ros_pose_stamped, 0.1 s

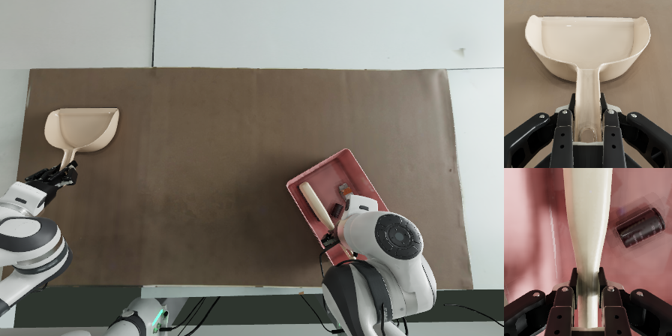R 332 -264 70, -15 -7 -99, 51 -86 -2, 21. L 551 595 71, 70 1 -71, 1 -100 0, 29. Camera 456 -1 756, 12 0 -99, -1 -100 0
right_pose: {position: {x: 0.3323, y: -0.2635, z: 0.0696}, orientation: {x: 0.961, y: 0.263, z: -0.082, w: 0.014}}
right_gripper: {position: 0.0208}
left_pose: {position: {x: 0.5508, y: 0.5952, z: 0.0712}, orientation: {x: -0.925, y: -0.006, z: -0.380, w: 0.004}}
left_gripper: {position: 0.0287}

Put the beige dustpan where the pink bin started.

right_pose: {position: {x: 0.3354, y: -0.2647, z: 0.0673}, orientation: {x: 0.960, y: 0.265, z: -0.087, w: 0.018}}
right_gripper: {position: 0.0001}
left_pose: {position: {x: 0.5511, y: 0.5948, z: 0.0707}, orientation: {x: -0.923, y: -0.009, z: -0.385, w: -0.003}}
left_gripper: {position: 0.0000}
